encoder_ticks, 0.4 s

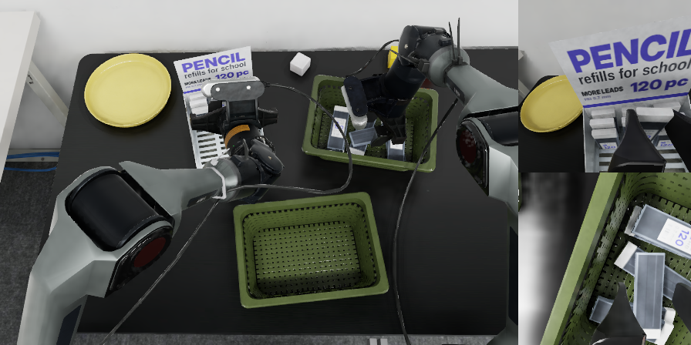R joints 9 140 -105 13 62 -97, 442 -198 52, -10 17 -98, 99 15 -7, 48. L joints -44 129 -73 -84 -53 53, 468 72 146, 87 22 -43, 15 -97 -19, 31. Camera -3 0 847, 42 2 -91, -2 -100 -4
2149,3644,859,2196,2757,948,48,1544,3512,1212,1091,1447,2649,31

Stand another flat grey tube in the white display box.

2149,3665,868,2201,2709,941,48,1549,3526,1209,1104,1450,2624,20
